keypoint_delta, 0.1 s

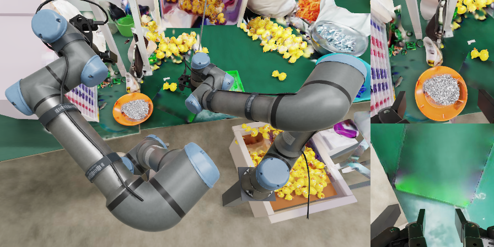R 62 908 599, 0 100 0, 20 0 98, 39. L -326 582 568, 0 88 48, 100 0 1, 88. Camera 1001, 0 89 46, 100 0 0

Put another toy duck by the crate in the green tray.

R439498556499500496501500505
